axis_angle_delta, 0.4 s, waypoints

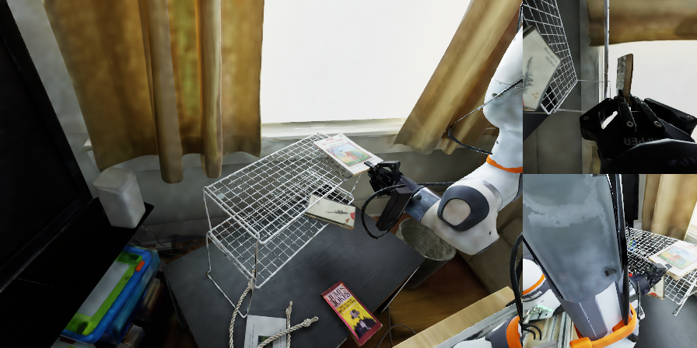R 518 -117 415, 99 16 -1, 1 -1 100, 12. Camera 47 461 868, 72 -32 -62, -36 -93 7

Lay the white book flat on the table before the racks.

position: -10.2 11.4 0.9; rotation: 0.04 -0.14 0.99 26.6; gripper: 0.0
